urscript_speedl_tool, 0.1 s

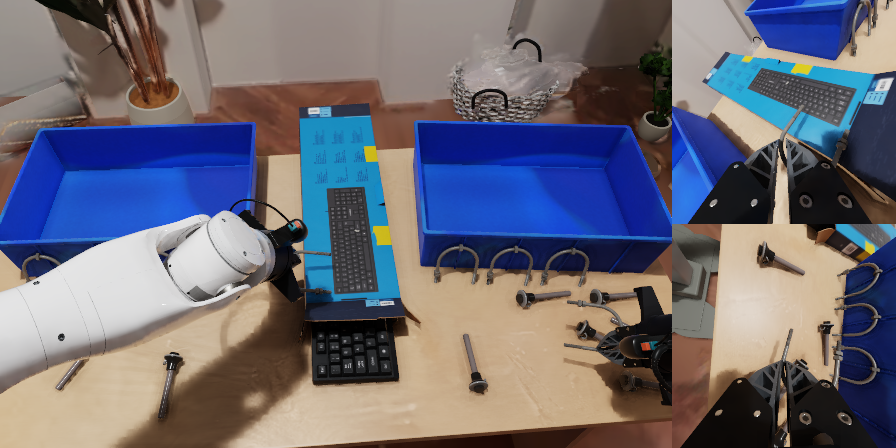R 395 725 346, -30 89 35, -10 -39 91, 5. L -70 699 496, 29 76 58, 55 37 -75, 5. Camera 796, 0 78 62, 100 0 0

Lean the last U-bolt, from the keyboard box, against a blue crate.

speedl(in_tool([-0.065, 0.052, -0.007, -0.11, -0.23, -0.65]), a=5) # right
rq_move(255) # right
speedl(in_tool([-0.091, -0.043, -0.057, 0.02, 0.11, 0.76]), a=5) # left
rq_move(255) # left
